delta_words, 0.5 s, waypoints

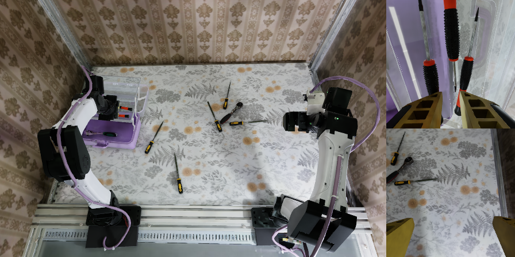R 341 728 424, 2 82 56, 100 -1 -2, 93. L -365 852 569, 6 90 44, 11 -44 89, 18. Camera 954, -4 87 49, 100 5 0

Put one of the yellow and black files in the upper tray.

R right 0 tipaway 0 open 1 L right 37 up 75 near 28 tipnear 1 cw 4 tipleft 4 close 1
